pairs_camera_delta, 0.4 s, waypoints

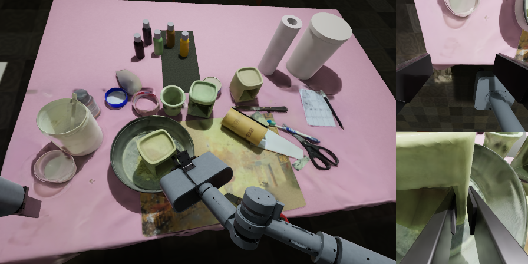R -72 62 605, -51 -38 77, 84 -44 33, 12. L -335 138 363, -15 45 88, 98 -5 19, 87. Camera 615, 11 -46 -88

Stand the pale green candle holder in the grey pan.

R: position x=-1 y=+0 z=+1 rotation rx=+0.2 ry=-0.2 rz=+0.2 grip=-12 | L: position x=+0 y=+0 z=+0 rotation rx=+0.0 ry=+0.1 rz=+0.0
